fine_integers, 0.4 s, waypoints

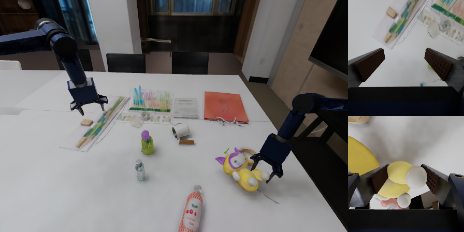R 406 -366 84, -17 20 -96, -78 -63 0, 58. L 619 337 265, 35 15 -92, 38 -92 0, 75. Base. Camera 19 2 688, 80 -2 -60, -3 -100 0
40596,-36568,8374,-27136,12910,3625,5817,61925,33724,26485,-29478,-5808,-5860,7515,0,0,0

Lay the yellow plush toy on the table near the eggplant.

41694,-25438,9211,-27308,12728,3525,4812,61925,33732,26481,-29476,-5813,-5857,7540,0,1,17
